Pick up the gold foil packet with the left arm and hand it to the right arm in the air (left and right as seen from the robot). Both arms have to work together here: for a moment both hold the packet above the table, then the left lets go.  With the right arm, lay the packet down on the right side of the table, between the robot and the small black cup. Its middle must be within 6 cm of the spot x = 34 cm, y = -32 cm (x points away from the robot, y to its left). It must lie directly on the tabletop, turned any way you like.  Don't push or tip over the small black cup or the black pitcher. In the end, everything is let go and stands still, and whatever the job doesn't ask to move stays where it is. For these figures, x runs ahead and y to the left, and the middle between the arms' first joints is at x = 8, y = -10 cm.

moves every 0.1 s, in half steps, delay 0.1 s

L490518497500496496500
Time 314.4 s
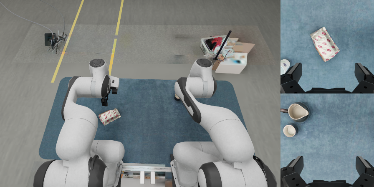C559 R575733376501600499498499400085e572648258 L451735380498600498495498400085e448648262

L480536494499492493500
L457572486501482480500
L445590484503476472500
L433600480505470464500
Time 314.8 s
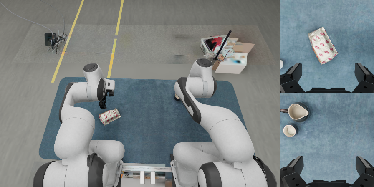C559 R575733376501600499498499400085e572648258 L443747377510599499507498400085e447648264

L437594482506466463500
L440590484511464463500
L440592484514464462500
L447596485516466466500
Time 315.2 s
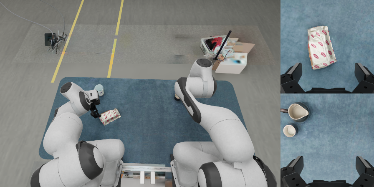C559 R575733376501600499498499400085e572648258 L431766372535593511533499406085e442646271

L447598490515468467500
L464588499512476477500
L476578503511482483500
L494552511507490490500
